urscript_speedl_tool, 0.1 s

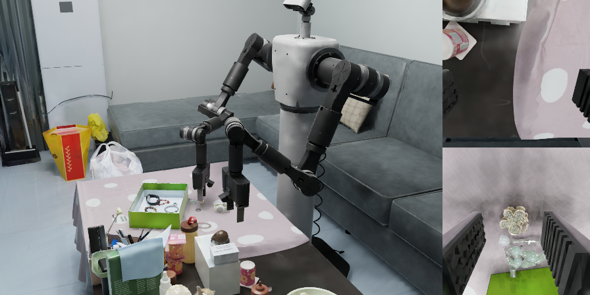R -87 881 1787, -1 100 0, -23 -1 -97, 39. L 47 725 1344, 0 100 2, -36 -2 93, 80. Camera 916, 0 34 94, 100 0 0

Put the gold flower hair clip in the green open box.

speedl(in_tool([0.000, -0.003, 0.055, 0.00, 0.00, 0.00]), a=5) # right
rq_move(130) # right
speedl(in_tool([0.000, 0.000, 0.000, 0.00, 0.00, 0.00]), a=5) # left
rq_move(0) # left
